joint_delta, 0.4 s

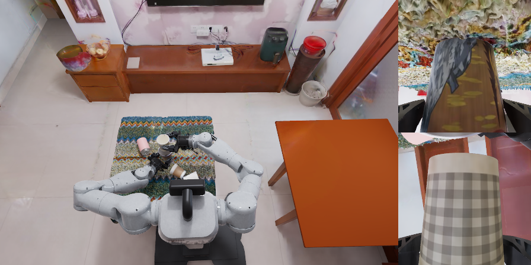R joints -40 -67 20 -76 -123 -2 -38, 452 169 230, 9 99 -12, -98 10 15, 68. L joints 37 -23 16 -103 113 15 -16, 439 175 57, 76 -44 -47, 49 87 -1, 69. Camera -163 -47 1362, 51 0 -86, -1 -100 -1

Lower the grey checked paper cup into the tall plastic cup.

R506487482534462555465498 L500500500500500500500498
